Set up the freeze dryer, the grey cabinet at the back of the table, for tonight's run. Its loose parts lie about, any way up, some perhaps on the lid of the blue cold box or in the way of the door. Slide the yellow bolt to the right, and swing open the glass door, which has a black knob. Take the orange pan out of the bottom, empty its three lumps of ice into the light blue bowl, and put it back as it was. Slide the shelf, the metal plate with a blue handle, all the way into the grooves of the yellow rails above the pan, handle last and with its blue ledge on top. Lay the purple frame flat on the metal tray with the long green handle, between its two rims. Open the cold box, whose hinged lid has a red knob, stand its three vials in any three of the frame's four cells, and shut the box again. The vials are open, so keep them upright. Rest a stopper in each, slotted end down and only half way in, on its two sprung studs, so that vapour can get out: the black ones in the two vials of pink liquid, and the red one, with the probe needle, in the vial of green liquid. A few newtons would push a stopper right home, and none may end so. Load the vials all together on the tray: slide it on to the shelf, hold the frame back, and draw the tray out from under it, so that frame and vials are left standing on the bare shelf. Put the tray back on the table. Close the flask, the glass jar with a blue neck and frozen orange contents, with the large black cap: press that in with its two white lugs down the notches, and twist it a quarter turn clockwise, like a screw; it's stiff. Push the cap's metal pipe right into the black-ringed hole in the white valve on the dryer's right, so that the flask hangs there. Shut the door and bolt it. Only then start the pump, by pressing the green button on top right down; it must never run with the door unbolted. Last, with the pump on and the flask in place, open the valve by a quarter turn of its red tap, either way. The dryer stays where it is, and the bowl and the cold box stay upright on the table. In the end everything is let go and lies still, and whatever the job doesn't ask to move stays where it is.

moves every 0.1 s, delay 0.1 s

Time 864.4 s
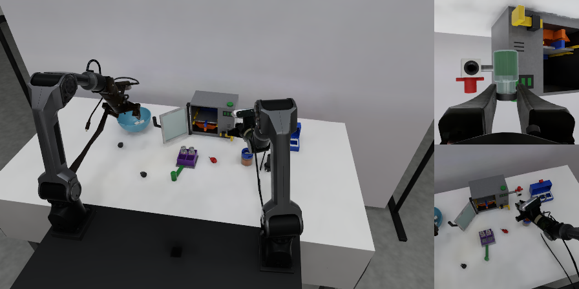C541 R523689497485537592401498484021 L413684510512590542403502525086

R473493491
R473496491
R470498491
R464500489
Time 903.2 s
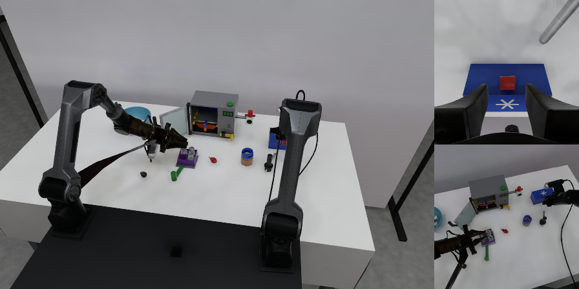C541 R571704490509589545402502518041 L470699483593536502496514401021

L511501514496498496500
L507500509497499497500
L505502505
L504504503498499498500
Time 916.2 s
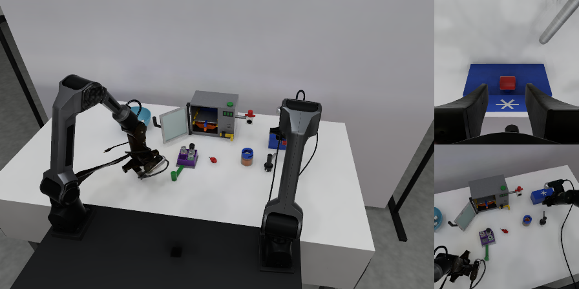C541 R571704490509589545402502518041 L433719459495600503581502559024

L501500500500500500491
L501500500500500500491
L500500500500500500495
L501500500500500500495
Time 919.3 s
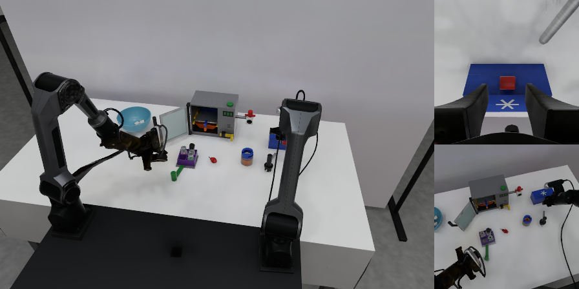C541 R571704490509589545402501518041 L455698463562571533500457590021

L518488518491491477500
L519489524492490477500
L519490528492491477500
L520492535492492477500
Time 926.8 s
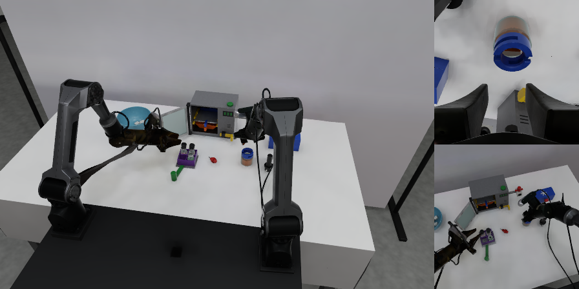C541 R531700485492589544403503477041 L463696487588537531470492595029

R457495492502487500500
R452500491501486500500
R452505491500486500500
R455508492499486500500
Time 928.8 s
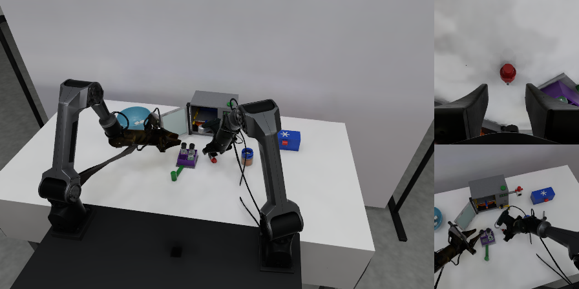C541 R500711479480592535415502447041 L463696486588537531470492595029

R496499501
R497499501
R498499502
R498499502
R499499502
hold
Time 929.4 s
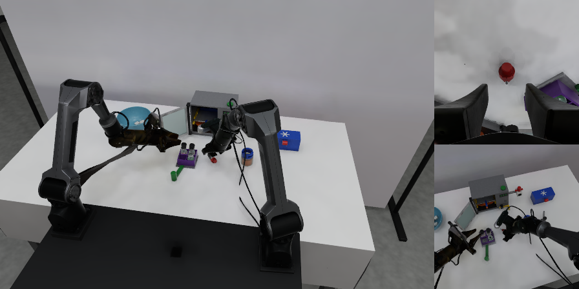C541 R500711479480591535415502447041 L463696486588537531470492595029

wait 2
R499508502
R498514503
R497518503
R498516503
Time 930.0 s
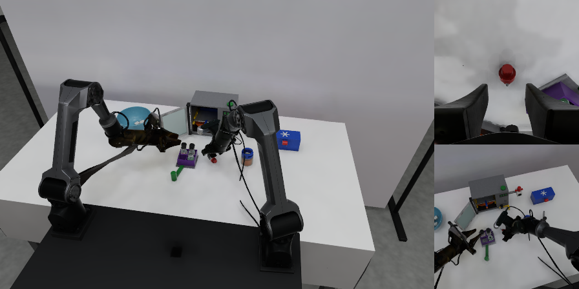C541 R499715480480591535415502447041 L463696486588537531470492595029

R498513503
R498510503
R499508502
R499505501
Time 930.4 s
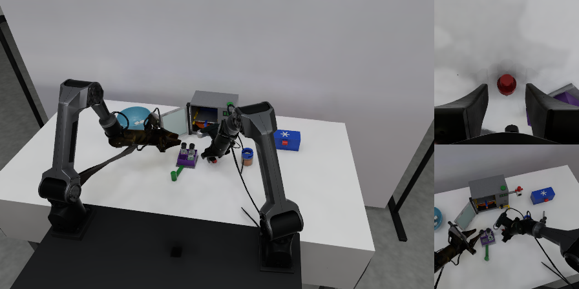C541 R499719481480591535415502447041 L463696486588537531470492595029

R499506501
R499507502
R499507502
R500504501
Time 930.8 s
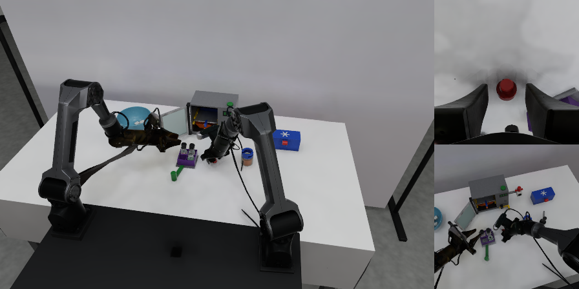C541 R498721481480591535415502447041 L463696486588537531470492595029

hold
hold
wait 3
R500500500500500500495
R499500500500500500495
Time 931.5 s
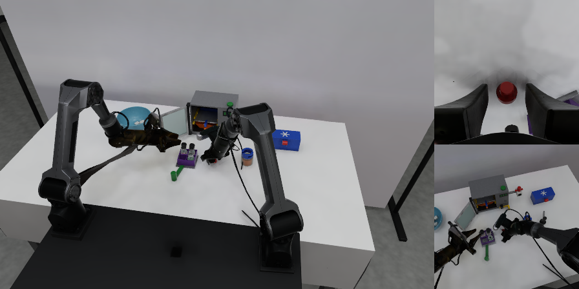C541 R498721481480591535415502447039 L463696486588537531470492595029

R500500500500500500491
R500500500500500500491
R500500499499500500491
R500500500500500500491
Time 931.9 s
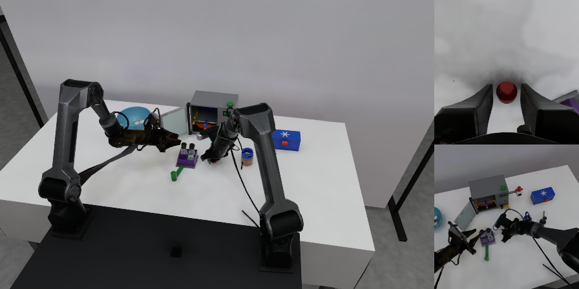C541 R498721481480591535416502447027 L463696486588537531470492595029

R500500499500500500491
R500501499499500500491
R500501499499500500491
R500500499499500500495
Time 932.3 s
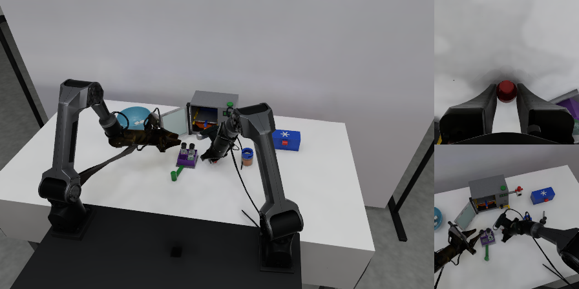C541 R498721482480591536415502447021 L463696486588537531470492595029

R500500499499500500495
R500500499499500500495
R500501499500499500505
hold
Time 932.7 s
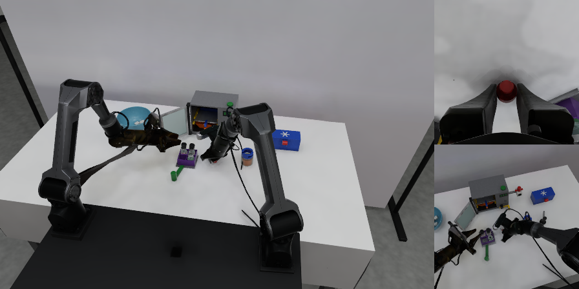C541 R498721482480591536415502447021 L463696486588537531470492595029

hold
hold
hold
R500488498 L498488502502499499500
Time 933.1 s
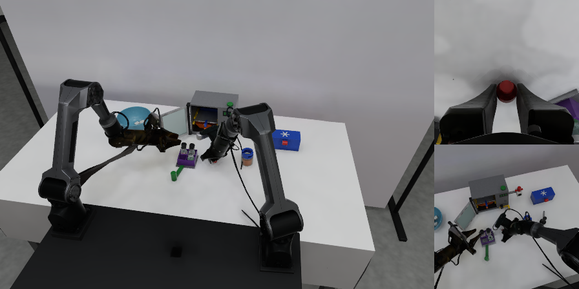C541 R498721482479591536416502446021 L463696486588537531470492595029

R501475498 L495477504504498498500
R499470498501496497500 L490466506507497498500
R498469499503492494500 L487460508508496498500
R497475500503491494500 L487464508508496498500
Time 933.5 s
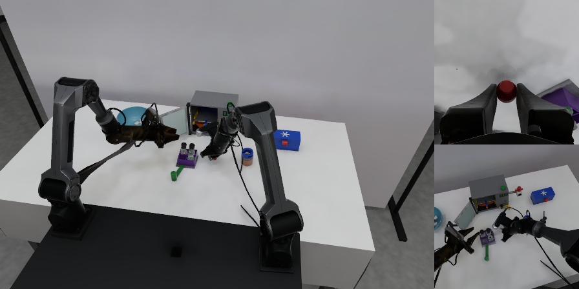C541 R498715481480592535418504443021 L461687488587533536467486593029

R495479501504488493500 L482469512507494498500
R495481502505486492500 L476474515506493499500
R495483502506487493500 L475478515505492499500
R495483502507484491500 L471481518504491499500
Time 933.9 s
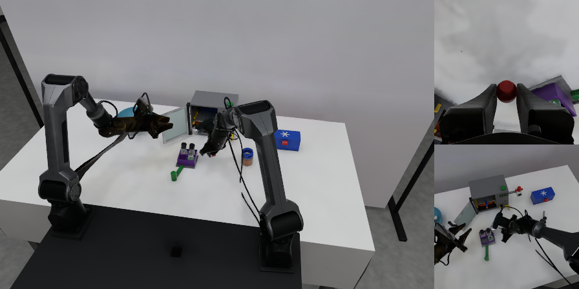C541 R497710481483592535426512433021 L454677492585529544460480589029

R494482502508482489500 L468484519504491499500
R493481502508480487500 L470487519503491499500
R492480502509479487500 L474489516503492499500
R492479503509479486500 L486493510502496500500
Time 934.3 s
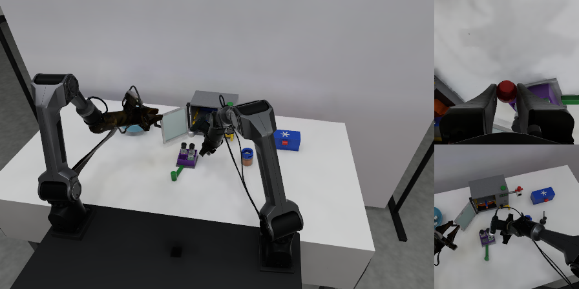C541 R494707481486591538444524421021 L444673498580526554452476584029

R493479503509480486500 L494496505
R493480503509480486500 L499498503
R493480503509480485500 L500498502
R493481503509481485500 L500498502
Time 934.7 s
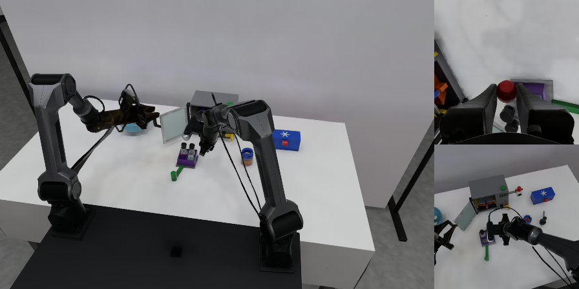C541 R492702481490590543467538413021 L443672498580526555451476584029

R493482503509481485500 L500498502
R493482503508481484500 L500499502
R493483503508481484500 L500499502
R494484503508481484500
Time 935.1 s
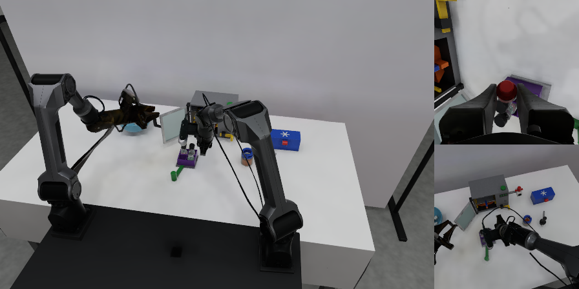C541 R489699481496588547493547412021 L443672498580526555450476583029

R493485502508481484500
R493486503508481484500
R493486503507482484500
R493487503507482484500
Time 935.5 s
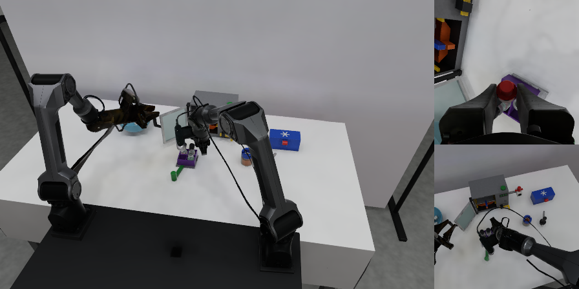C541 R487697481500585553521551417021 L443672499580526555450475583029

R493488503507482484500
R494491503507482483500
R494492503507482483500
R494494503507482482500
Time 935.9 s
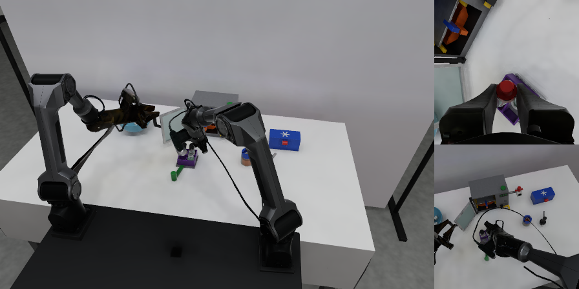C541 R484694481503581558545551427021 L443672499580526555450475583029

R494496502506482482500
R494499502505483481500
R494500502505483481500
R495501502505483481500
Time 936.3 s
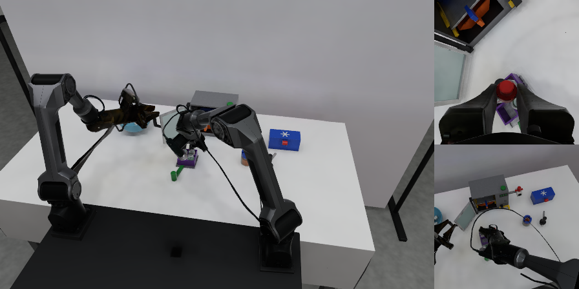C541 R480694481505577563568544441021 L443672499580526555450475583029

R495500502506483481500
R495500502506483481500
R495502501506484480500
R496503500505484479500
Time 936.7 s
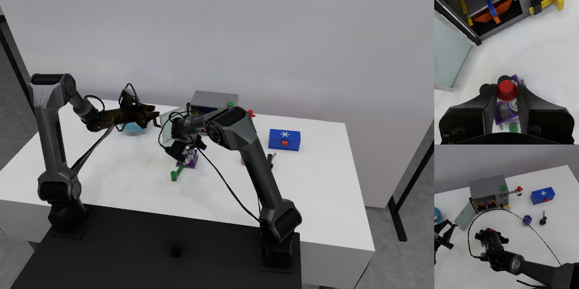C541 R477694481506572569585533459021 L443672499580526555450475583029

R497504500505484479500
R497504500505484479500
R496504500505485480500
R498505501504489484500
